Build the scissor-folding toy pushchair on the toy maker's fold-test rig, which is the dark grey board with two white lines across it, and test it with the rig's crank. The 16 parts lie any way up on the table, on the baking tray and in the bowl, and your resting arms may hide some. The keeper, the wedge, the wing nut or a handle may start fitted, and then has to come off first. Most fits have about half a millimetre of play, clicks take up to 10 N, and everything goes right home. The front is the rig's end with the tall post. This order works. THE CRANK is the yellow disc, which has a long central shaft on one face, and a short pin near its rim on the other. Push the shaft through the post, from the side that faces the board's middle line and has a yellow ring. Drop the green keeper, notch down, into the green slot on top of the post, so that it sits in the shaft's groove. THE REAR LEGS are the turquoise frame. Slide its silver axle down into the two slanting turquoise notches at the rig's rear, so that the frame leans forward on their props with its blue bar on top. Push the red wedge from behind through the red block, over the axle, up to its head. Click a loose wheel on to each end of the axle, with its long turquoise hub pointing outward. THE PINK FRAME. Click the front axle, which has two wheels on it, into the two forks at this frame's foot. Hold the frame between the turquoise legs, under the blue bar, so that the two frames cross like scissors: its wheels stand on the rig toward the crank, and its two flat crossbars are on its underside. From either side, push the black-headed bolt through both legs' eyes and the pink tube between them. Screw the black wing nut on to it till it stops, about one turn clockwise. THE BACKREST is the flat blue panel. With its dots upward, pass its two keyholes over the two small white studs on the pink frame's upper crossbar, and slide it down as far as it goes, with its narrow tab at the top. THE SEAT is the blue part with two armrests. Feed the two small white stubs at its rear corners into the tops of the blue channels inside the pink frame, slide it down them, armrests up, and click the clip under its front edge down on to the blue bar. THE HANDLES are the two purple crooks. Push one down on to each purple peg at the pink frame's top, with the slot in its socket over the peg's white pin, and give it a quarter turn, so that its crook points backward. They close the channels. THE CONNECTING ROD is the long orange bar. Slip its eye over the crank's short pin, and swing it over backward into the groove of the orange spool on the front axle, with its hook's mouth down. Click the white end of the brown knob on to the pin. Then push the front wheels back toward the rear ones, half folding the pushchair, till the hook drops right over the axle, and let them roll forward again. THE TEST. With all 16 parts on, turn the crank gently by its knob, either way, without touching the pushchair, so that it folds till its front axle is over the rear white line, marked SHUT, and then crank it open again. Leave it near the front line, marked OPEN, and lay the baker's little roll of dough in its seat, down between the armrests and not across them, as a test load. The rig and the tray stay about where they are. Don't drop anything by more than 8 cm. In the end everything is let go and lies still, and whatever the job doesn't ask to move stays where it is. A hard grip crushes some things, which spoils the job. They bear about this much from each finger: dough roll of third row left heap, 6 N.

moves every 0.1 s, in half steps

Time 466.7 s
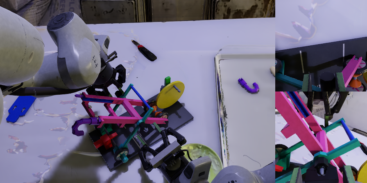C550 R492676357446502584580472553054e631613313 L468676393521597513582475552032e437547291

R540452466533496480500e534460468 L455408561500496498500
R552432484548496469500e535438462 L440428565505502495540
R557422497559498463500 L427458558504510496540
R558416503563498459500 L421496541502516500540
R552412504567496458500 L420520531500520502540
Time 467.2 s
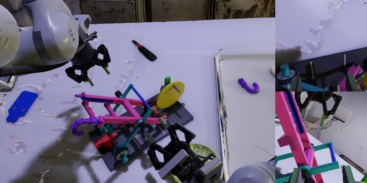C550 R498665356440487579570444544054e634603308 L455665402521597513584475548064e434546290

R544410505570496456500 L424534527498522504530
R539410507570496456500 L426542528498524504518
R533412510570496456510 L424544529497524506505
R531414512572496456510 L424544531497526506500
R526418517572496456509 L422542531497526506500
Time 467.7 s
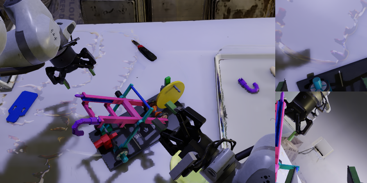C550 R503650358430471565551416518064e631583301 L439671403519598509591479534088e431548295

R521422525572498456500 L420540533497526506500
R516424534571498458500 L418540533497526506500
R509424541573498458500 L416542532497526506500
R502426549573496458500 L418542533499526506500
R500426552573498458500 L418544533499524506500
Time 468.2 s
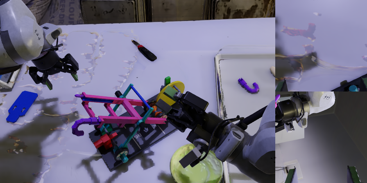C550 R503637361418466547529406482064e624568293 L422677406516599505597484519088e426552301

R499426556573498458500 L420544531499524506500
R499426556575498461500 L422542531497524506500
R501426559575498461500e462454465 L420542531497526506500
R503426561577498461500 L420542533497526506500
R505424561577500463500 L416544532497526506500
